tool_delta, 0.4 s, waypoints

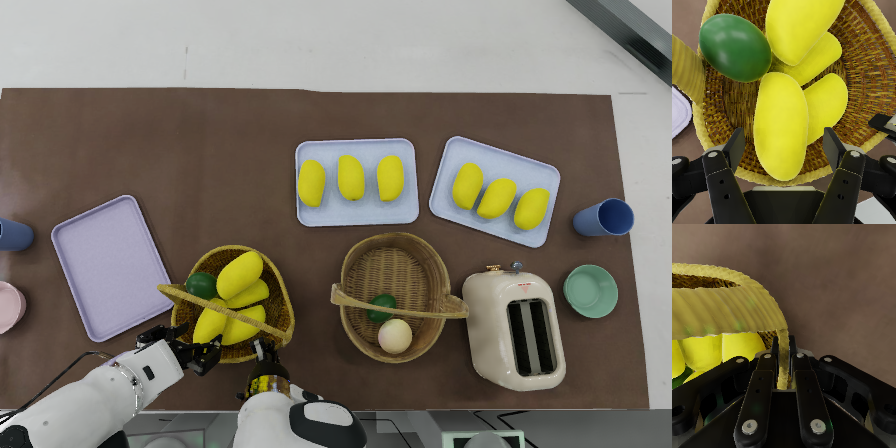R -121 777 -141, -13 94 31, 37 33 -87, 11. L -252 740 -104, 26 93 26, 94 -18 -30, 74. Camera 851, 2 99 16, 100 -2 0

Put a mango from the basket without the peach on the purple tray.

R500500500500500500489 L500498541499498501501
